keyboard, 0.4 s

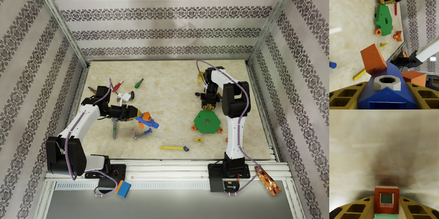R 229 934 525, -5 95 -32, 99 2 -11, 23. L -148 768 395, 90 43 3, 42 -88 -21, 38. Camera 966, -2 87 49, 100 2 0

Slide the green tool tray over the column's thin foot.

R> r28 w1 x23 L> x38
